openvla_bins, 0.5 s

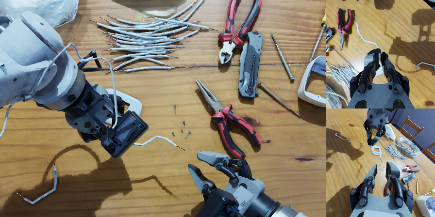R 57 87 793, -73 -58 36, 54 -81 -23, 24. L -71 48 835, 51 51 70, -69 73 -3, 2. Camera 902, 0 -19 -98

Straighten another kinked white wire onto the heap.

120 122 132 128 128 128 53 128 127 128 128 129 127 0
